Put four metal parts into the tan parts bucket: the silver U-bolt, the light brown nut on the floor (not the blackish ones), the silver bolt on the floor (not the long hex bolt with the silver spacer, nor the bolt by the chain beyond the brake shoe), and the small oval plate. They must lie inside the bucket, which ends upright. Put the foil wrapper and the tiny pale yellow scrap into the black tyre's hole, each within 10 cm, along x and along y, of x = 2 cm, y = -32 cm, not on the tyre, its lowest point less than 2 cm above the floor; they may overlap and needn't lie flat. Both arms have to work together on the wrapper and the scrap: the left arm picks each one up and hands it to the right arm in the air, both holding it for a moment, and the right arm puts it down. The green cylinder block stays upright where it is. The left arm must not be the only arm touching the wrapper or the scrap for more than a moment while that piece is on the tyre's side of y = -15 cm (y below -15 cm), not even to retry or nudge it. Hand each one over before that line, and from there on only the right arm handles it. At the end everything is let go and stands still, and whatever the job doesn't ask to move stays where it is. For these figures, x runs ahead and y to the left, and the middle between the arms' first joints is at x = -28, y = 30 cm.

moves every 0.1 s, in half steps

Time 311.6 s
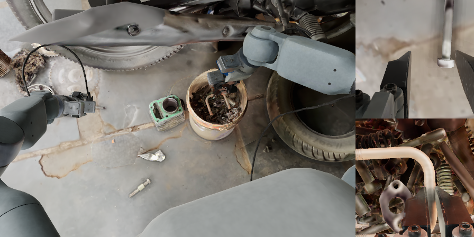C575 R530753343469594488466501594008e620648299 L418784340521590537489540409033e410640268

L501502496
L501502496
L503504497
L503502497
L501502498
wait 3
R501500498500500500516 L501518498
R501500498500500500516 L501530498
R500498500500500500513 L501534496
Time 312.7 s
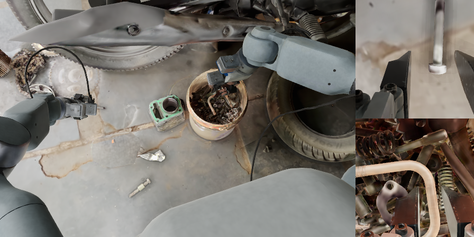C575 R530753342469594488466501594018e620648299 L418788339521591536488539409033e412643268

L499518502
L500512506
R500498500 L501512509
R500496500 L503514505
R500496500 L501514504
